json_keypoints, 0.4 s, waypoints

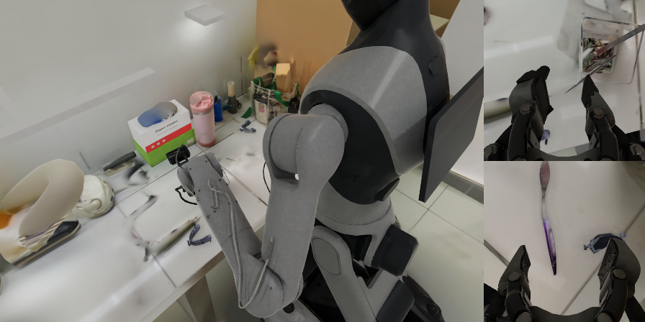R 295 -206 75, 46 30 -84, 54 -84 0, 87. L 337 290 115, 50 -21 -84, -21 -97 11, 35. Camera -205 595 893, 49 -46 -74, -69 -72 0
{"right": {"points": [239.6, -241.7, 175.5, 265.9, -161.1, 75.1, 323.3, -251.5, 74.7]}, "left": {"points": [277.5, 314.7, 216.3, 331.1, 263.3, 118.3, 342.8, 316.2, 112.1]}}

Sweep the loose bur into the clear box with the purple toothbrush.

{"right": {"points": [237.6, -215.6, 178.1, 256.7, -133.1, 77.3, 322.5, -219.0, 77.6]}, "left": {"points": [307.5, 275.8, 211.9, 364.1, 224.5, 115.3, 376.2, 278.5, 109.7]}}
